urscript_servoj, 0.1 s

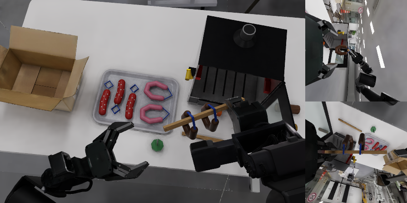R joints -32 -54 67 -140 61 51 62, 414 -115 286, 68 21 -70, 61 36 70, 10. L joints 20 29 -21 -97 25 -35 -38, 307 74 239, 51 -84 20, -85 -52 0, 90. Camera 153 21 894, 37 6 -93, 17 -99 0
servoj([-0.5643, -0.9357, 1.1614, -2.4506, 1.0691, 0.8848, 1.0848]) # right
rq_move(231) # right
servoj([0.3543, 0.5079, -0.3635, -1.6912, 0.4401, -0.6191, -0.6682]) # left
rq_move(40) # left

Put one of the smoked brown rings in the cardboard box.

servoj([-0.5679, -0.9346, 1.1614, -2.4525, 1.0693, 0.8854, 1.0827]) # right
rq_move(255) # right
rq_move(43) # left
